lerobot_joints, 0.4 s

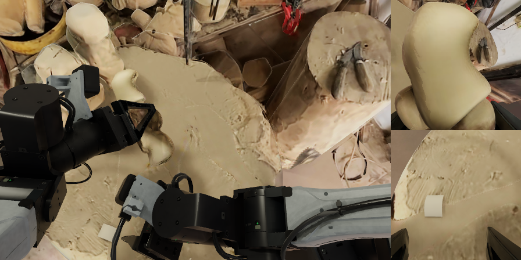R joints 70 102 57 -1 5 15, 168 117 68, 32 62 -72, 82 -56 -12, 66. L joints -21 84 39 15 37 -39, 329 80 143, 44 -81 -39, -31 -55 78, 63. Camera 86 119 615, 36 -25 -90, -29 -95 14
{"right_j1.pos": 70.2, "right_j2.pos": 102.3, "right_j3.pos": 57.5, "right_j4.pos": -1.5, "right_j5.pos": 5.1, "right_j6.pos": 15.4, "right_grip.pos": 68, "left_j1.pos": -20.6, "left_j2.pos": 84.0, "left_j3.pos": 39.0, "left_j4.pos": 15.4, "left_j5.pos": 37.2, "left_j6.pos": -38.6, "left_grip.pos": 64}

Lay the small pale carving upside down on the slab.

{"right_j1.pos": 58.9, "right_j2.pos": 85.3, "right_j3.pos": 50.5, "right_j4.pos": -4.9, "right_j5.pos": -15.2, "right_j6.pos": 16.8, "right_grip.pos": 84, "left_j1.pos": -18.3, "left_j2.pos": 84.2, "left_j3.pos": 34.5, "left_j4.pos": 43.4, "left_j5.pos": 52.9, "left_j6.pos": -47.7, "left_grip.pos": 23}
